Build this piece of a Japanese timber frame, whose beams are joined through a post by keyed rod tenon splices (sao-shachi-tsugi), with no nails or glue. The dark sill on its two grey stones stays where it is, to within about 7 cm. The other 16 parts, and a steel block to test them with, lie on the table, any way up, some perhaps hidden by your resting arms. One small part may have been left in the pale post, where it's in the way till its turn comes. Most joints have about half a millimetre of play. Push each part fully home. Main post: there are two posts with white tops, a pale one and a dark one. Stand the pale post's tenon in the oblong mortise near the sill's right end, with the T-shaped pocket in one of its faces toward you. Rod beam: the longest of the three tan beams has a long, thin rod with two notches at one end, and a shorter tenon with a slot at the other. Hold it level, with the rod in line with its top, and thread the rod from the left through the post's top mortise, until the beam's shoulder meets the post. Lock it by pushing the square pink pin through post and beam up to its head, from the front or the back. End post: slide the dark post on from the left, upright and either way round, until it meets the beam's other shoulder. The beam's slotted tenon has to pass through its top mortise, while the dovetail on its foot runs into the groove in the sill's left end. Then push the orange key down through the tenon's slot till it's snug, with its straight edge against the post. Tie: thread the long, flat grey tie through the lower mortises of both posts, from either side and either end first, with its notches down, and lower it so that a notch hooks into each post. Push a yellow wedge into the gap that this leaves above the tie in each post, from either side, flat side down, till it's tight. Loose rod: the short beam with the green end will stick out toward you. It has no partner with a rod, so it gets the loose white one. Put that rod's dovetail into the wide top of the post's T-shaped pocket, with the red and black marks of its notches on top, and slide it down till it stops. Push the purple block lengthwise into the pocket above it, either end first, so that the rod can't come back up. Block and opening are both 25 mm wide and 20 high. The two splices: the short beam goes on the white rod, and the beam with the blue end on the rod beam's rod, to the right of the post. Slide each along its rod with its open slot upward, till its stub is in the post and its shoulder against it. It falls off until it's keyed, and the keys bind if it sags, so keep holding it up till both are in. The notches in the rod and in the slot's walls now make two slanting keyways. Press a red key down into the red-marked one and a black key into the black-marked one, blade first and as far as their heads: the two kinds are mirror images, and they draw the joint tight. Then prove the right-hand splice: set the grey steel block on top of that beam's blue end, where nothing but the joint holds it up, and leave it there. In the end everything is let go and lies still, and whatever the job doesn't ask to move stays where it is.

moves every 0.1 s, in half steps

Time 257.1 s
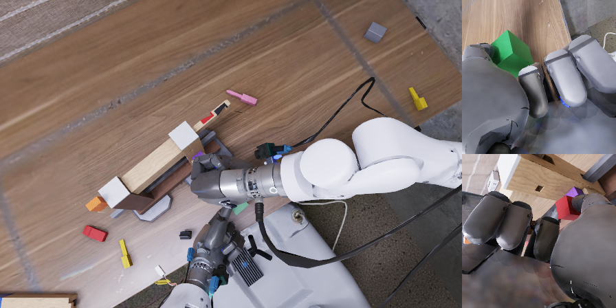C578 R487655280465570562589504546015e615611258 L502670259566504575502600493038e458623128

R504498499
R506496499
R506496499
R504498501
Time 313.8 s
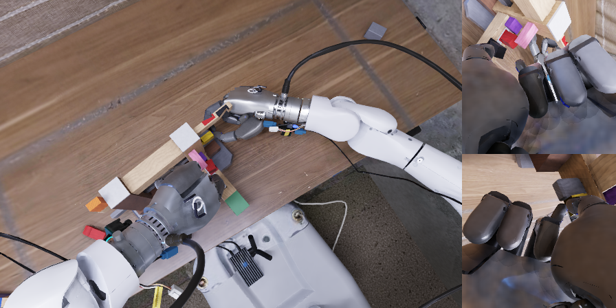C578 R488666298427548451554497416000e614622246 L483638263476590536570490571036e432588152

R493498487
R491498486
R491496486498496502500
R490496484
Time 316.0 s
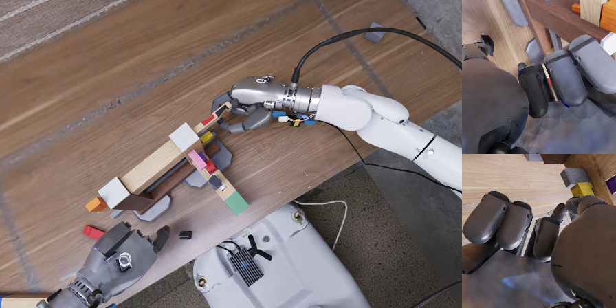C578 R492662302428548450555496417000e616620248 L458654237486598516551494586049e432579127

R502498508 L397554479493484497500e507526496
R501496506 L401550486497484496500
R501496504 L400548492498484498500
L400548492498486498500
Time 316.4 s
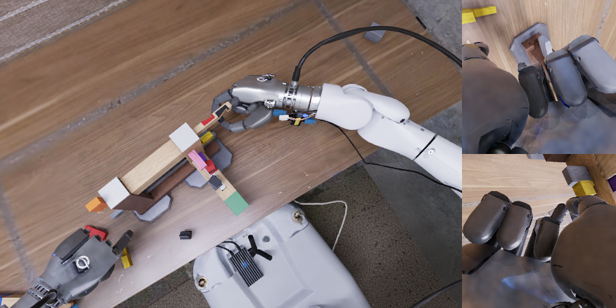C578 R493661303427548451555497416000e616620248 L435665233485598511540496591049e433584129

L403548498498486498500
L403546504498486498500
L426540507500490498500
L449536511502494498500
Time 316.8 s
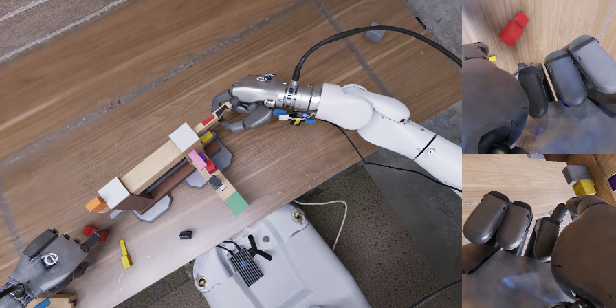C578 R492661303427548451555497416000e616620248 L418674233484598509533497594049e433588136

L471526508
L480520504500496498500
L491508504
L496504501
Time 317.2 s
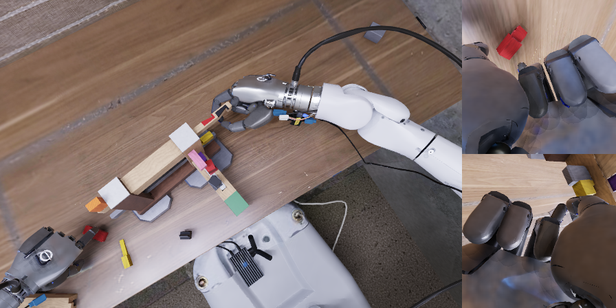C578 R493661303427548451555497416000e616620248 L414678234485599508531497595049e433590140

hold
hold
hold
L505522522
L505542542500502502500
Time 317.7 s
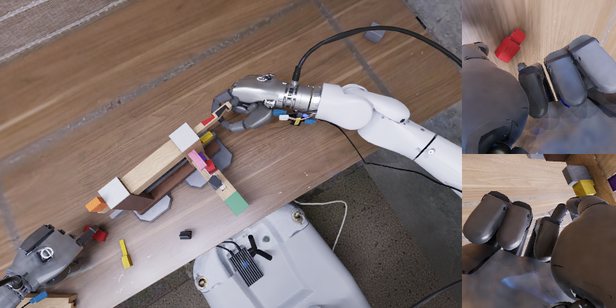C578 R493661303427548451555497416000e616620248 L414681236484598508532497595049e433591142

L512542547
L506540529502502498489
L495544513500500498489
L495534503498500500488
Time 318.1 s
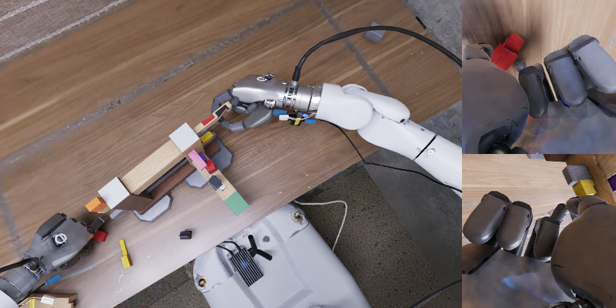C578 R493661303427548451555497416000e616620248 L414689241485598508533497594038e435595151

L499518504500500500494
L499506504502500500487
L498504500500500500490
L500504500500500500485
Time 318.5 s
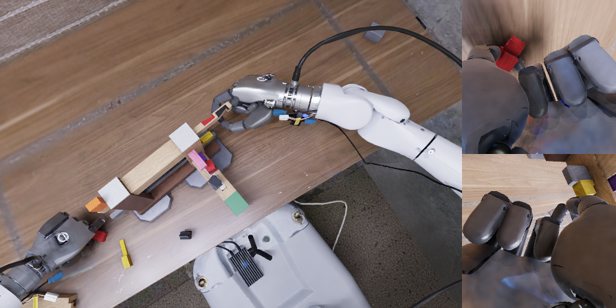C578 R493661303427548451555497416000e616620248 L414691242485598509533497594022e435596152

L500504500500500500489
L502504500500500500482
L502504498500500500482
L500504498500500500482
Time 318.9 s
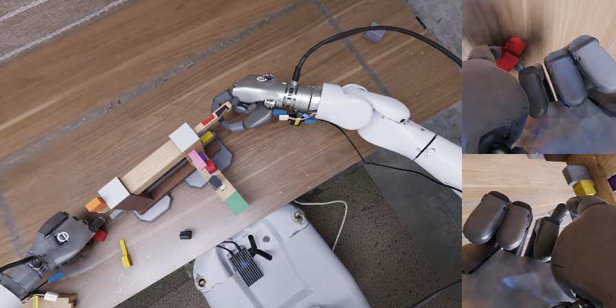C578 R493661303427548451555497416000e616620248 L414691242485598509533496594021e435596152

L502504498
L502504498
L502480498
L502458498
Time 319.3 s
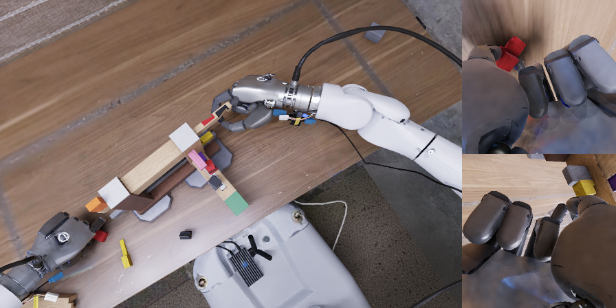C578 R493661303427548451555497416000e616620248 L415689241485599508533497594021e435595151

L498440500
L492436502
L494460501
L494482501
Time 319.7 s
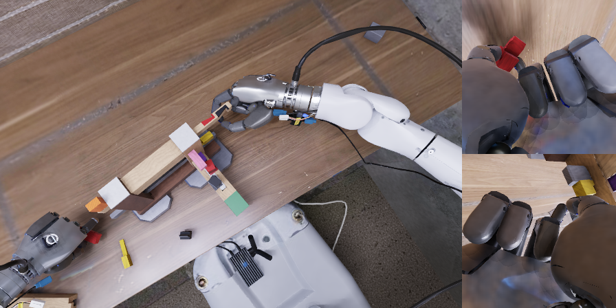C578 R493661303427548451555497416000e616620248 L414681241485598509533497594021e434592148

L498492502
L498494502
L498494502
L496494503
L498496500
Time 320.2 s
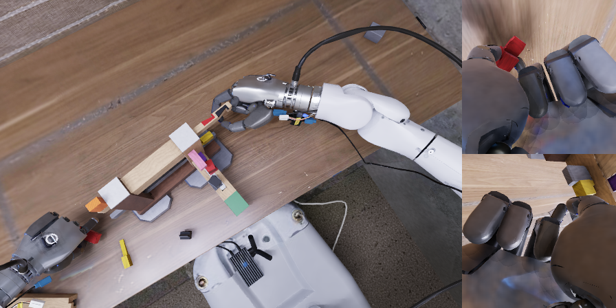C578 R493661303427548451555497416000e616620248 L414680241485598509533497594021e433592148

L498496502
hold
hold
hold
R523476514502498500531 L527468490500500492490
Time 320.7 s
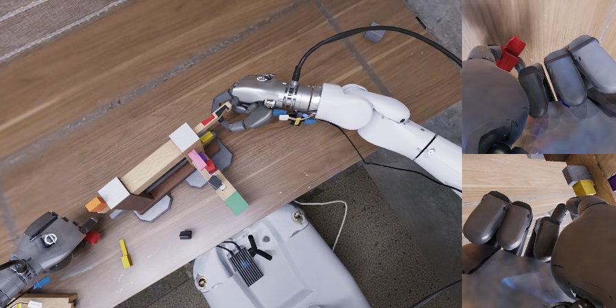C578 R493661303428548450555496417008e617619249 L415679241486599509532496595021e433592147

R546452525504496501531 L553438481499500484490
R562430540508494500516 L562420475500500480490
R565422539508492500500 L562420473499500478490
R568418543509494502500 L565418476499502476490
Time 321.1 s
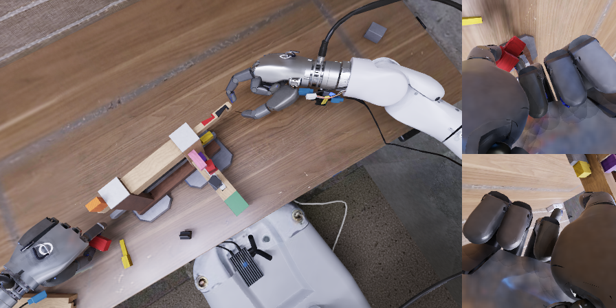C578 R505648309430549449559500419030e623613252 L429662238503599510531490595021e432588140

R568420543509494502500 L564418483499502476490
R568424543508494500500 L563418491499500476490
R568422543508492500500 L564420495499500474490e493470485
R548418527513488501500 L566422501498502472490e493474495
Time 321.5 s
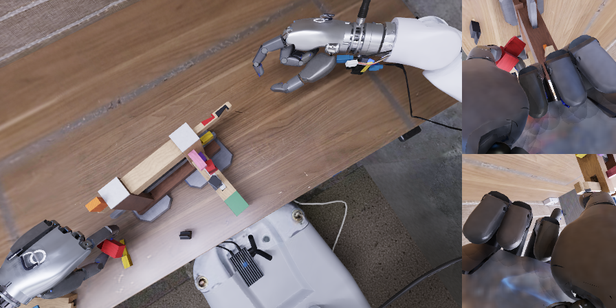C578 R519632316433552447563504423030e627605256 L443644238524597511528483594021e431583136

R527416513517484503500 L565422507496502470490
R488422484524476505500 L565420519497502468490
R462432465526474505500 L565420529499502465490
R439440445526470505500 L563422546500502463490
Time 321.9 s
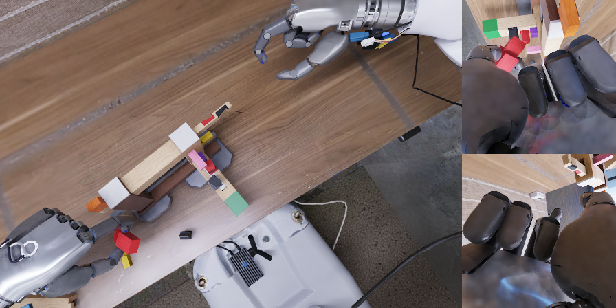C578 R516618312440558446574517436030e623601261 L456625243547588510524476594021e430582139

R434442436527468504500 L563424558500502461490
R429438435527468504500 L556432574498502460490
R431438435527468504500 L553438585498502460490
R432440437527468504500e430490527 L543450597500502461490
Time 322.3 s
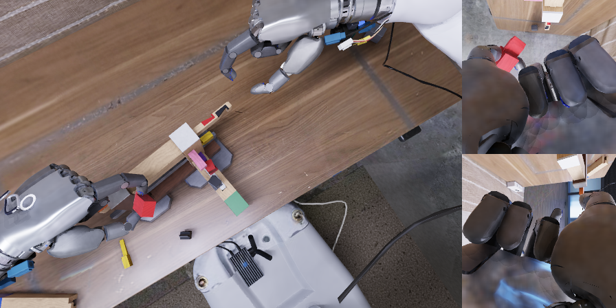C578 R505608302449566445585528455030e615599266 L465611256568572510517471594021e431585150

R432442439527468504500e426484528 L537456600500502461490
R433440443526470507500 L527472590498502470490
R438442446526472505500 L518486578499502478490
R447456452521476504500 L509494553499500486490e537524568
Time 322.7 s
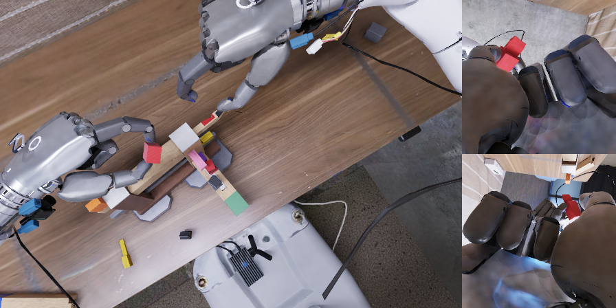C578 R492597289458574448591537479030e600595271 L470603273583555510510467594021e437590170

R455462458517480503500 L507500535498500492490
R468476472512486499500 L504496520501500494490
R477484478510488500500 L502498512
R490494490504494501500 L503500505
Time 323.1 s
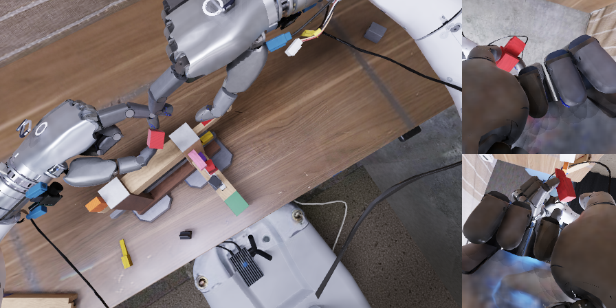C578 R485591283462579451591540493030e592590273 L471603278585551510509467594021e441593176

R495500497
hold
hold
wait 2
R478512490
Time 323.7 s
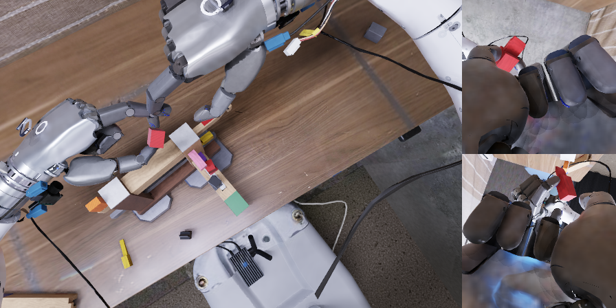C578 R484591283462579452591540494030e591590273 L471603279585551510509467594021e441592177

R462520483502498498500
R459518480
R467514487
R480506492
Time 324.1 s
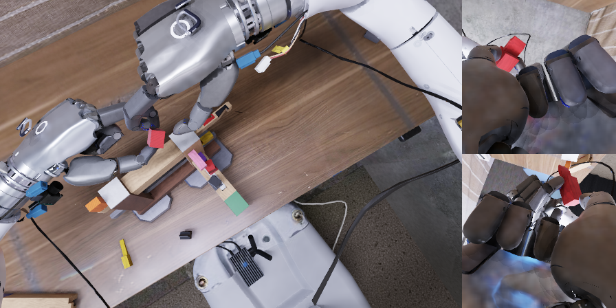C578 R477594279463580452592540495030e586591273 L471603279585551510509467594021e441592177

R491510494
R492514493
R492514491
R494508491
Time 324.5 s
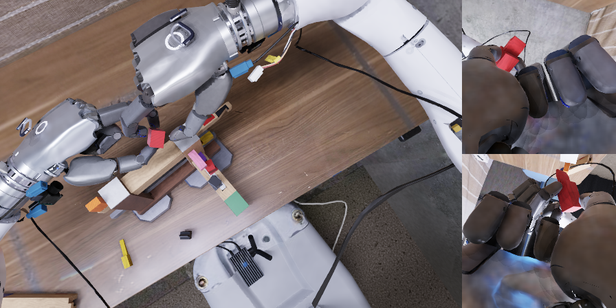C578 R475597278464580452592539495030e585593272 L471603279585551510509467594021e441592177

R494508493
R494508493
R494508491
R495504495
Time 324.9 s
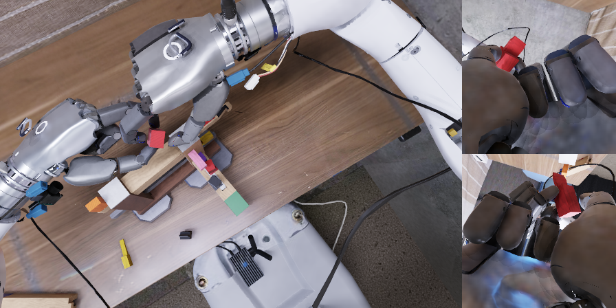C578 R474600277464580452592539495030e585594271 L471603279585551510509467594021e441592177

hold
R500496500
R500496502500500502469
R500496502500500502469
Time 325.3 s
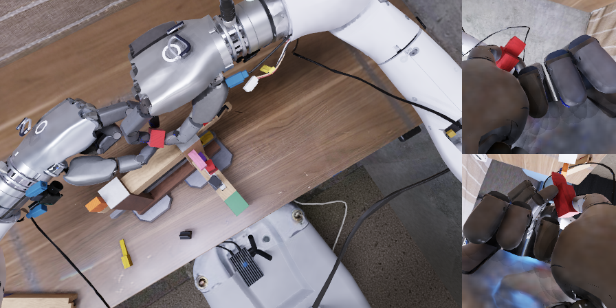C578 R474599276463579451592540495015e585594271 L471603279585551510509467594021e441592177

R500498502500500500487
R500500502500500500487
R500500502500500500487
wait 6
L500502500500500500526
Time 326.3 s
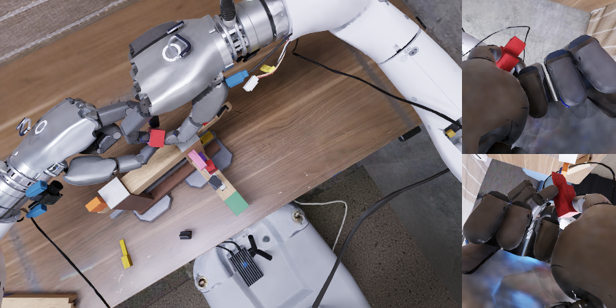C578 R474599276463579451592540495015e585594271 L471603279585551510509467594021e441592177

L500502500500500498526
L500502500500500500520
hold
hold
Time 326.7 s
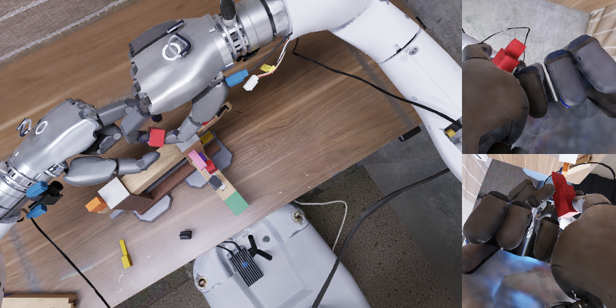C578 R474599277463579451592540495015e585595271 L471603279585551510509467594042e441592177

hold
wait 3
R520532498512498499490 L479486498
R538564498526498499490 L458474494
R552584495534496497490 L448456497
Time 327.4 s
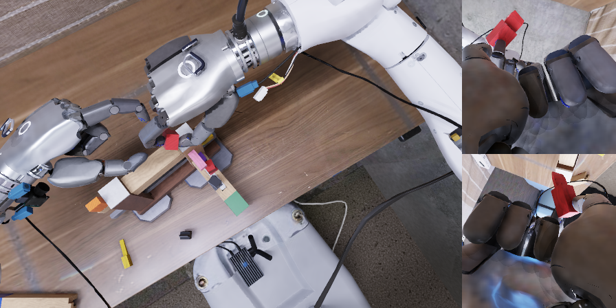C578 R479608277465585462592538501015e589598269 L466600278586551509509467594042e441591179

R553582491535494499490 L451442498
R553582491537494500490 L467428501
R556582492537496500490 L482426502
R556580492537496500490e563540468 L492436500
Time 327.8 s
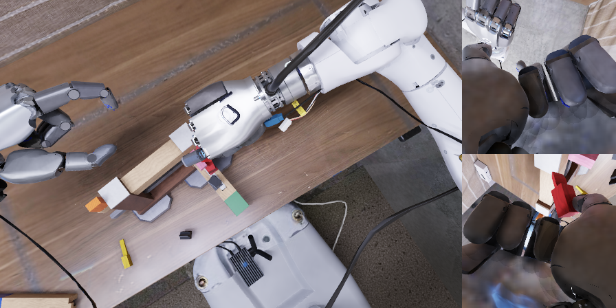C578 R490627277467593485593535514015e598608263 L461587278586551510509467594042e439586178

R556582492535494501490e566536466 L496450499e488490484
R559586488536494498490 L498470498e494500489
R558590486538494498490 L497480496
R560592485541494500490 L498496498
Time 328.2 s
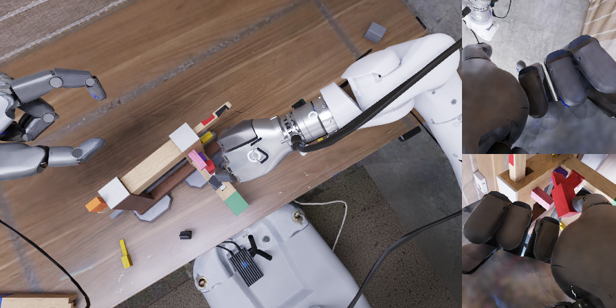C578 R502646277470595511593527525015e610617253 L460581278586551510509466594042e438585177

R562592485541494500490e575548421
R566594482541492500490e598528420
R563596481541492500490
R560598475538492498490
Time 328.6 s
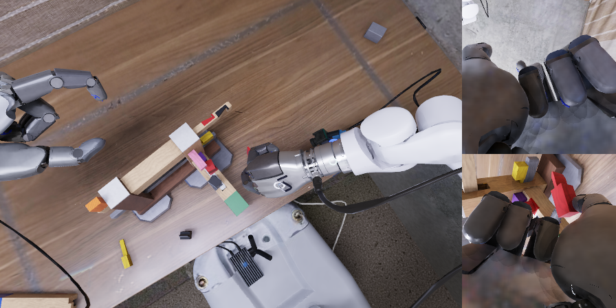C578 R515665278470587540592516535015e627621238 L461582278585551510509467594042e438585177

R557598470536492498490e608468439
R551600469530492498490e587468449
R546602468524494497490
R525578472512496498490
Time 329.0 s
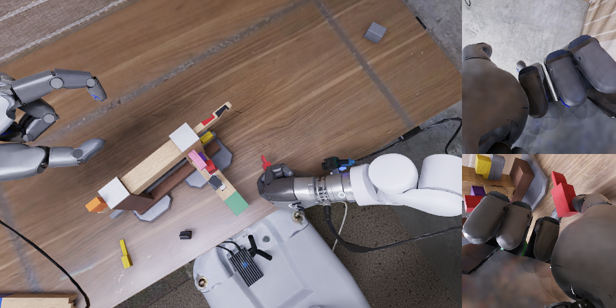C578 R524683276470576558591506540015e642617228 L460582278585551510509467594042e438585177

R512558477
R500534490
R501528494
R499518494
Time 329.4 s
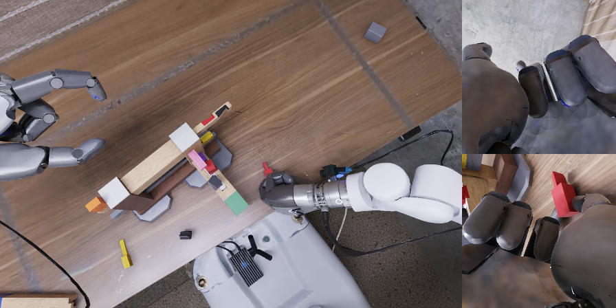C578 R525690275470576558591505541015e643618227 L460582278585551510509467594042e438585177

R499512496
R499506496
R499504496
R499504496
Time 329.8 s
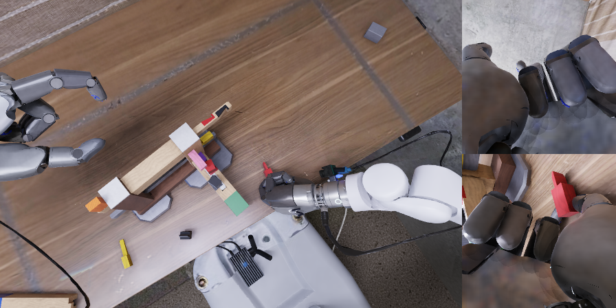C578 R525691275470576558591505541015e643618227 L460582278585551510509467594042e438585177

R499504496
R499502494
R499502496
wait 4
R500500500500500500514
R500500500500500500509
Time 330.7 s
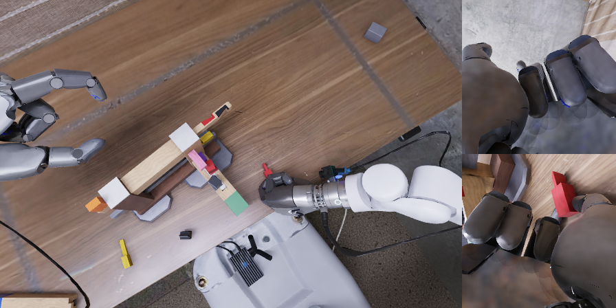C578 R525691275470576557591505541015e643618226 L460582278585551510509467594042e438585177

R500500500500500500507
hold
hold
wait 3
R500492500500500500519
